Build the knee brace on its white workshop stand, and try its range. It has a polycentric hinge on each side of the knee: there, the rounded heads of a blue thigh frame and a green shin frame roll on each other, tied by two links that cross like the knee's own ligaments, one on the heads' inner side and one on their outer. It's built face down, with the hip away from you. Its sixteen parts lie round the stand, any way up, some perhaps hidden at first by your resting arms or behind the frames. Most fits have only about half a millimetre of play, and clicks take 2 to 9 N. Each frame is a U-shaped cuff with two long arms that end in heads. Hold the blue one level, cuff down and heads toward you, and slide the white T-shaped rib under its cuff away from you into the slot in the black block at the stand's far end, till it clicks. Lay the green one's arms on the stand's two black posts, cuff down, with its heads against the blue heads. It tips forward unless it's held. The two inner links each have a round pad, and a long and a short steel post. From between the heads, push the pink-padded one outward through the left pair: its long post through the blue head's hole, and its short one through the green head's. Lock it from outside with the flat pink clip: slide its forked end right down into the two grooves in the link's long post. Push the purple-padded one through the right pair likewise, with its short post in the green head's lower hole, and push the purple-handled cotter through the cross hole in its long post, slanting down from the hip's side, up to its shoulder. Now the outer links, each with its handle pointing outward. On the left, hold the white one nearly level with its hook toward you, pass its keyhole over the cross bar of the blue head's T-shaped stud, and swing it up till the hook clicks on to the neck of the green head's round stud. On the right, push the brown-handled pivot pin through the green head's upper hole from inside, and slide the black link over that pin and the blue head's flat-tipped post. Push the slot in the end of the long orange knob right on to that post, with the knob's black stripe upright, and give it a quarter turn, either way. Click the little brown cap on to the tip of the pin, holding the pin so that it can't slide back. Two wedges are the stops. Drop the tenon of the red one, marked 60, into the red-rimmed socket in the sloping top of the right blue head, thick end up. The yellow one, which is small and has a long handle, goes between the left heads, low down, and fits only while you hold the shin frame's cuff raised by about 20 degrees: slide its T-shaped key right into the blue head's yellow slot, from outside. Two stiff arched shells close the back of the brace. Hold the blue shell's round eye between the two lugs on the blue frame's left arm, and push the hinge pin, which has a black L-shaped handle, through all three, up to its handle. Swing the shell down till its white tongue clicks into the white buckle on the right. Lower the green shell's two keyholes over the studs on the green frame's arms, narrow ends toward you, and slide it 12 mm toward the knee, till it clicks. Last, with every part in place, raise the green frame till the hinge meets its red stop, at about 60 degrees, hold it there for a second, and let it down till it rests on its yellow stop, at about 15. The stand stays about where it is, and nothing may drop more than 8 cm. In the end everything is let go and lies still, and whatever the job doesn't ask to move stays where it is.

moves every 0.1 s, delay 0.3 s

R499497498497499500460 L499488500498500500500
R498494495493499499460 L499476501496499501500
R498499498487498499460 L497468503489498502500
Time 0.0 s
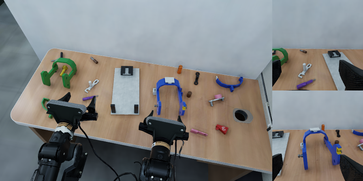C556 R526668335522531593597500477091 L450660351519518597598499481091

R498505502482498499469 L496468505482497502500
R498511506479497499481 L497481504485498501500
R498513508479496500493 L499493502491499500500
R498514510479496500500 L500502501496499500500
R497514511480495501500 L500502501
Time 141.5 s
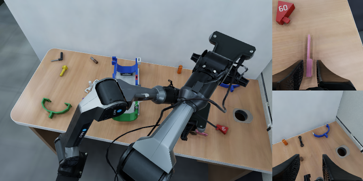C556 R566625352545569556579499438037 L560699331547586481463500407022

hold
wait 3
L500500500500500500478
L500500500500500500478
L500500500500500500491
L500500500500500500494
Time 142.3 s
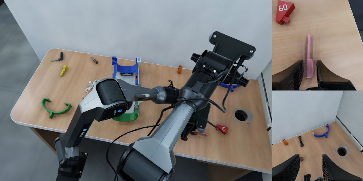C556 R566625352545569556579499438037 L560700331547586481463500407016

L500500500500500500494
L500500500500500500494
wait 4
R493503509503502507540 L495488506502502501494
R486506518506504513540 L491476511504503502494
R480509525508506519540 L489476518511506500494
R477510528509507522521 L489480522516508498494
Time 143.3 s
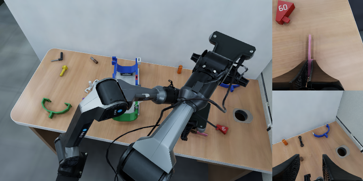C556 R566625352545569556579500438043 L560699332547586481463500407007

R476509528508507523508 L495485521520509494494
R475509527507507524500 L499488519522510492494
R474509526506507524500 L503486517522510491494
R472510525505507524500 L504482516523510491494
R471510524503508524500 L505480513523511491494
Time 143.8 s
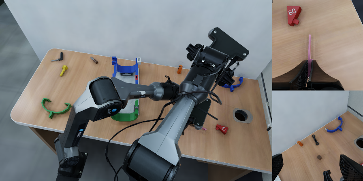C556 R559628360533572561569525433090 L558694337548587491455516412007

R470510524502508524500 L505479512523511490494
R469510523501508524500 L506477511523511490494
R469510522501508524500 L506476510523510490494
R468510520500508524500 L506474508523510491494
R467509519499508524500 L505473507523511491494
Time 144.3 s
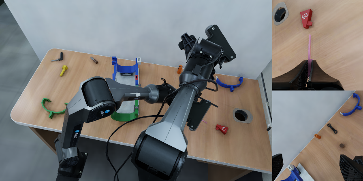C556 R549632370517576563550549428090 L560689343558581509447546429007

R466509519497508524500 L504471505523511491494
R465509518497508524500 L504470504522511490494
R464510517496509524500 L495475503520511495494
R463510515495509524500 L486481503518510499494
R465509514494508522500 L472493503514509507494
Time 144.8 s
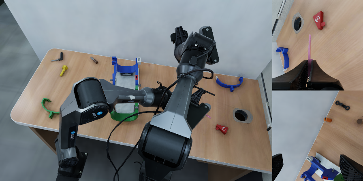C556 R537635378501578563523561424090 L562681346569569522445570454007

R466508512494507520500 L462501505512508512494
R472507509494505516500 L463505505509506513494
R473507507494505515500 L459506506507504515494
R472507507493506516500 L455505507507503516494
R473506506493505515500 L456503507506502515494
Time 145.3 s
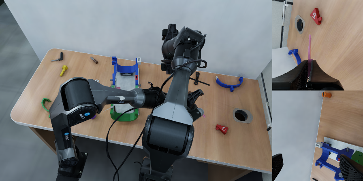C556 R525638384486579560495560420090 L556677346570567525437574477007

R473506506493505514500 L456496508506501513494
R474506505493505514500 L455489508506500512494
R473507505492505514500 L452485508507499512494
R479505503494503511500 L463488506505499510494
R478505502493503510500 L463490507505498510494
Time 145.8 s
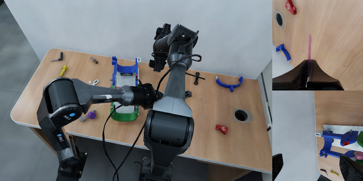C556 R516640387476579557477552418090 L540678349558576529423563487007

R476505502493503511500 L459489508506497510494
R473507503491504513500 L453487510507497511494
R478506502493503510500 L462490509505497509494
R478505501492503510500 L462490508505496509494
R476505501492503511500 L458489508506496510494
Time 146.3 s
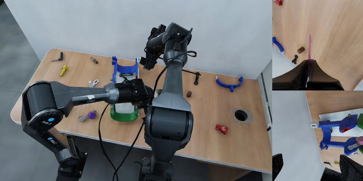C556 R508642389469578554464543417090 L526672351548580535416554492007

R474506501491504512500 L454488509507495511494
R478505500492503510500 L461491508506495509494
R477505500491503510500 L472487502506499506494
R476505499491503510500 L481484497505502504494
R476505499491503510500 L485482495505504503494
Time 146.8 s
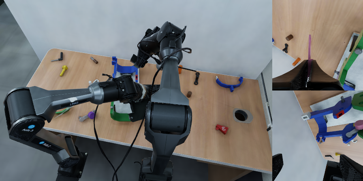C556 R501644390462578550453530417090 L513667354538582543411545492007

R478505499491503509500 L487483495505504503494
R484504498493501506500 L491488496504503502494
R489503498495500504500 L490492499504502503494
R492502497497499502500 L488494501505503505494
R493502497497499501500 L486495501506503506494
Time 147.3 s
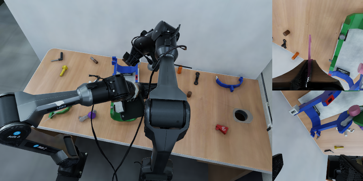C556 R494645391456577546445517418090 L507661353536581547409542497007

R493502498498498501500 L485496501506503507494
R494501498498498501500 L485498501506503507494
R496501498 L484499501506503507494
R497501498 L487499501505502506494
R498501499 L490499501503501504494
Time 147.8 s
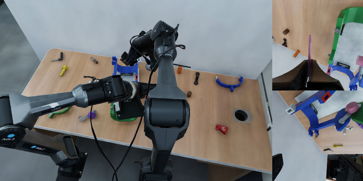C556 R493645390455577545445515418090 L504659353535579550408538503007

L492500501502500503494
L493500501
L493500500
L493500500
L494501500
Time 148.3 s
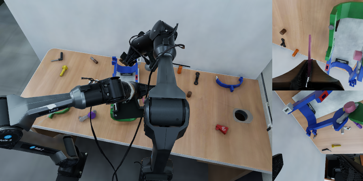C556 R492645390454577543446514417090 L502659353533579552406534507007

L496500500
L498500500
hold
hold
hold
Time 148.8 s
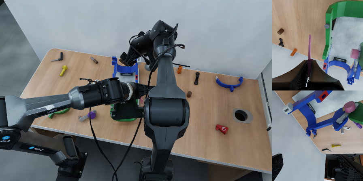C556 R492645390454577543446514417090 L501659353531579553406532508007

L491498502505503505494
L481495503510507511494
L473492505514509515494
L470490507516510517494
L470489508517509518494
L469489508517509518494
L468488508517508519494
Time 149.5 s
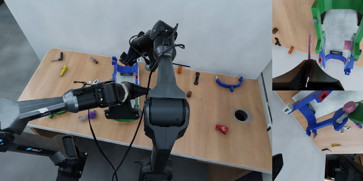C556 R492645390454577543446514417090 L495657354527576559404522516007

L467487507517508519494
L467486508518507519494
L467485508518506519494
L466486510517504518494
L465487511517502518494
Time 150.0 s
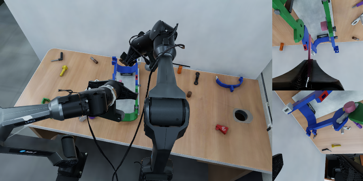C556 R492645390454577543446514417090 L482652356518566573404494529007

L464499514511493514494
L464511517506486511494
L472513515503486506494
L470516514501484505494
L468520513501482505494
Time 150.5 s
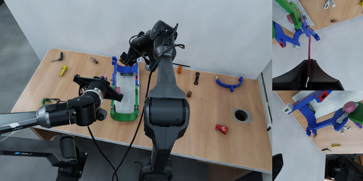C556 R492645390454577543446514417090 L468649360506552585409469526007

L472518511500484505494
L469519509500484505494
L465519509500482506494
L468518507500484506494
L468519507500484504494
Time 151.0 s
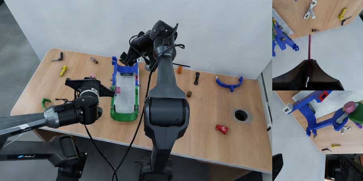C556 R492645390454577543446514417090 L456655365485550585406465504007

L466521507501483503494
L490516511500491496494
L518510516500500489494
L530504516499506488494
L537500517500508487494
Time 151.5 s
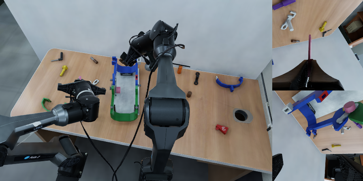C556 R492645390454577543446514417090 L443662368464548580409462482007

L539498517500509486494
L535498515499508487494
L536497515499508486494
L535496514499507487494
L533497512499507488494
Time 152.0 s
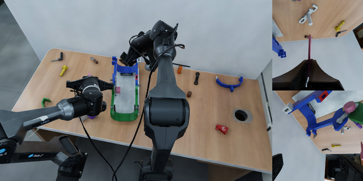C556 R492645390454577543446514417090 L456662374481553582402481489007

L526498509499505491494
L520501509499504492494
L517502510499503494494
L516502511499503494494
L514501510499503496494
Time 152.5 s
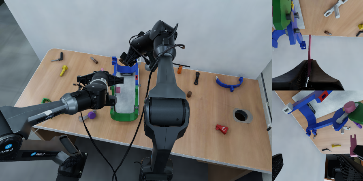C556 R492645390454577543446514417090 L466661377494555583400494497007

L511501508500502497494
L507503508
L504505510
L503506511
L503506510
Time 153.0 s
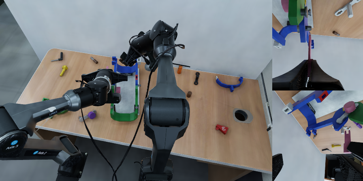C556 R492645390454577543446514417090 L471661380500555583400501500007

L504505507
L503503505
L503502504
L502502504
L503502503
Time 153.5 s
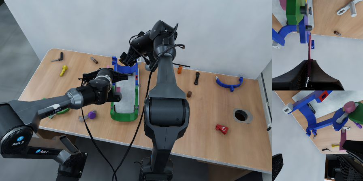C556 R492645390454577543446514417090 L471662382501555583400501500007

L503502503
L502501503
L501500502
hold
hold
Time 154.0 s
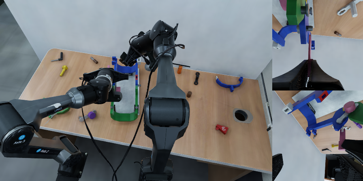C556 R492645390454577543446514417090 L471663383501556583400501500007

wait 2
L502503499501501500494
L503505498502501500494
L504507497503501500494
L504508496503501500494
L502506496
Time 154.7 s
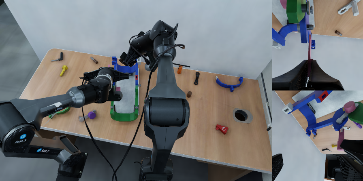C556 R492645390454577543446514417090 L472663383501555584400501501007

L499504497
L499503497
L499503497
L500503497
L499503498
